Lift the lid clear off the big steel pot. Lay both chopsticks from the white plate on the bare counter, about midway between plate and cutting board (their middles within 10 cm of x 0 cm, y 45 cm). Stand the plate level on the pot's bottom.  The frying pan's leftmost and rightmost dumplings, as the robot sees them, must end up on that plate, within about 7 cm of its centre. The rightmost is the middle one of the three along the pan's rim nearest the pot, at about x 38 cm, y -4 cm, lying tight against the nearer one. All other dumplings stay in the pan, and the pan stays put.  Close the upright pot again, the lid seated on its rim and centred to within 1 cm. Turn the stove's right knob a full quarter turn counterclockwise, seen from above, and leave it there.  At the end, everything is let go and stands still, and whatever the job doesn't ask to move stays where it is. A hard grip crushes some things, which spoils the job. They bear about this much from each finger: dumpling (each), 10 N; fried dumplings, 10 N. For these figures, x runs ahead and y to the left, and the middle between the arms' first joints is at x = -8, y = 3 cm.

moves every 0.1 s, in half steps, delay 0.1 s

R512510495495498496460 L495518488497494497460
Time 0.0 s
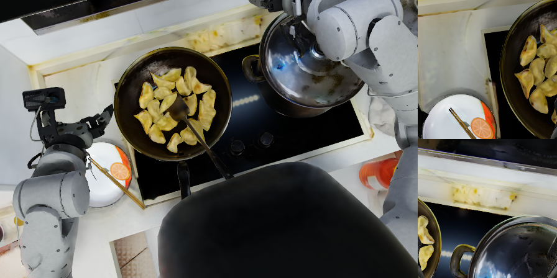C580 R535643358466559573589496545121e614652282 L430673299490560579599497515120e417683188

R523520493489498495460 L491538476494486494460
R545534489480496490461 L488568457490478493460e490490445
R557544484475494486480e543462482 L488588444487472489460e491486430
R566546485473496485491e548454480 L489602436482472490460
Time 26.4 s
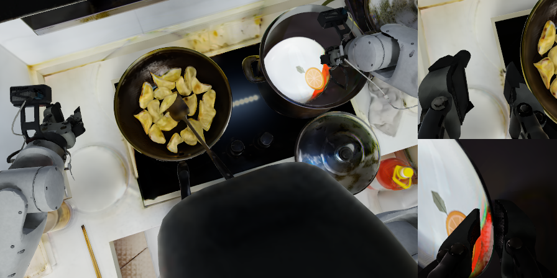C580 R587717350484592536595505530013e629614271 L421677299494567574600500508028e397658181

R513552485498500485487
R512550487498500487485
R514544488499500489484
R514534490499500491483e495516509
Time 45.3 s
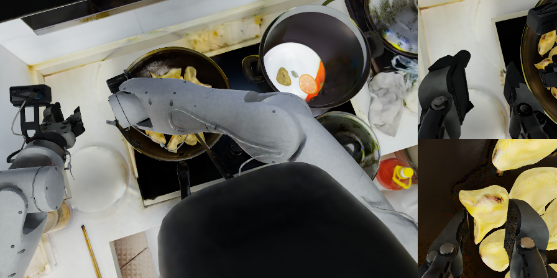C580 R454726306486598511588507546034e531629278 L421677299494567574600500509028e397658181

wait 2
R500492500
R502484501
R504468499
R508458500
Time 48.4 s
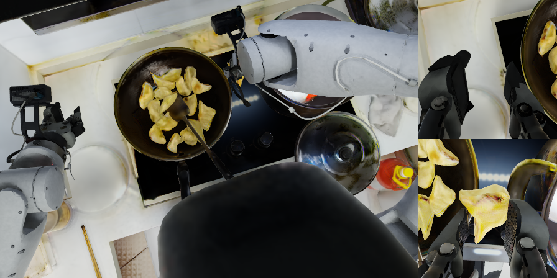C580 R523685329487594531593501536034e594589279 L421677299494567574600500509028e397658181

R612486537506506502500
R615492536506506502500
R615496536506506502500e584524466
R613500533504506501500e582532465
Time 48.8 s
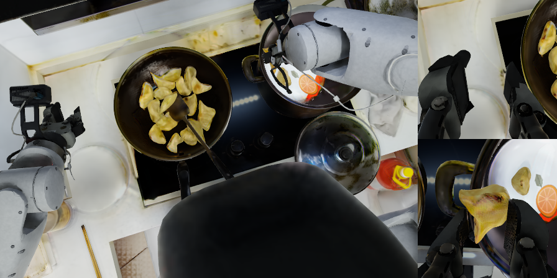C580 R546682337487593535594500534034e610589272 L421677299494567574600500509028e397658181

R609504532503506503500
R604522535503506503500
R599540533503506503500
R567578519
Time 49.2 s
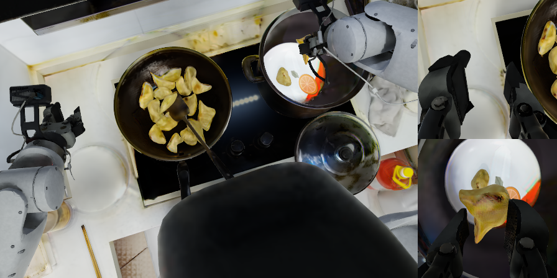C580 R566685344487591538595500532034e622596267 L421677299494567574600500509028e397658181

R537602509e519558521
R514622496e506564535
R506622495
R502618494
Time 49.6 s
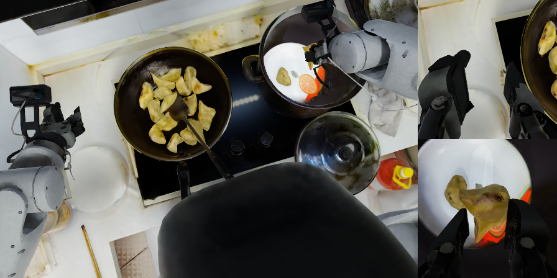C580 R573704346487591540595500530034e625605270 L421677299494567574600500509028e397658181

R504612495
R502584494
R502558494e493534517
R496532499e497524510
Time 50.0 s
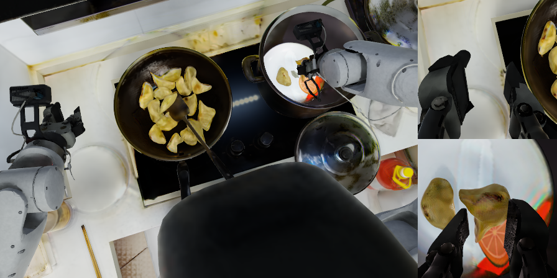C580 R574723346487591539595500530034e622613277 L421677299494567574600500509028e397658181

R498524499
R500512500
R500504500
hold
